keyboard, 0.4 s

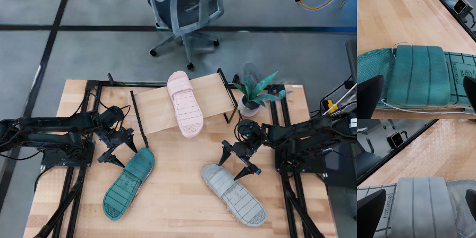R 198 939 213, -65 37 -66, -59 31 75, 79. L -205 943 267, 62 53 -58, -47 -34 -82, 80. Camera 1031, 0 91 42, 100 0 0

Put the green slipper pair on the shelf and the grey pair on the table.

R> a4 f10 s9 L> d12 f5 s10
